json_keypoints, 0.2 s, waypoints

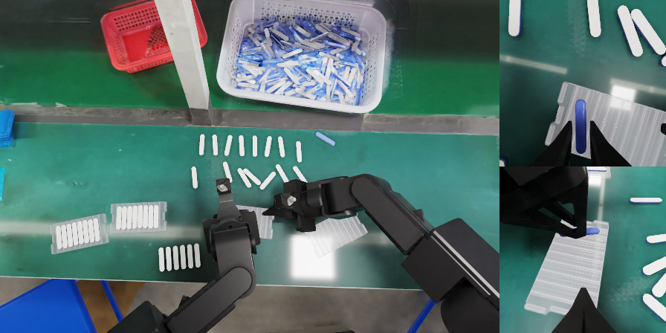R 500 8 18, 0 83 -56, 100 0 1, 0. L 491 89 23, 40 4 -92, 7 -100 -1, 16. Camera 354 59 896, 28 -3 -96, -10 -99 0
{"right": {"points": [499.4, -91.8, 85.1, 489.6, 7.5, 17.6, 509.6, 7.5, 17.7]}, "left": {"points": [442.9, 84.2, 132.7, 492.3, 71.0, 22.8, 489.7, 106.5, 23.1]}}

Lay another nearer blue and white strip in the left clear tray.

{"right": {"points": [499.4, -92.0, 85.1, 489.6, 7.3, 17.7, 509.6, 7.3, 17.8]}, "left": {"points": [443.2, 84.3, 136.4, 493.8, 70.9, 26.9, 491.1, 107.0, 27.3]}}
